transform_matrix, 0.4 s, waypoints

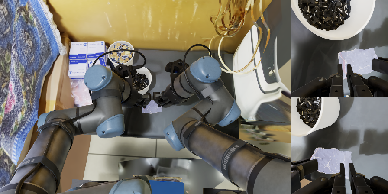R 367 10 74, -5 38 -93, 11 -92 -38, 8. L 357 81 73, 5 -36 -93, 10 -92 37, 8. Camera 74 31 1014, 32 4 -95, 6 -100 -2
right matrix: 0.993 0.109 -0.051 0.367 0.120 -0.919 0.375 0.010 -0.006 -0.379 -0.926 0.074; gripper: 0.008
left matrix: 0.993 0.104 0.048 0.357 0.115 -0.924 -0.365 0.081 0.006 0.368 -0.930 0.073; gripper: 0.008

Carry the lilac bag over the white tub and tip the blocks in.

right matrix: 0.993 0.109 -0.052 0.363 0.120 -0.920 0.374 0.008 -0.007 -0.377 -0.926 0.055; gripper: 0.000
left matrix: 0.993 0.107 0.044 0.354 0.116 -0.923 -0.367 0.080 0.001 0.369 -0.929 0.054; gripper: 0.000
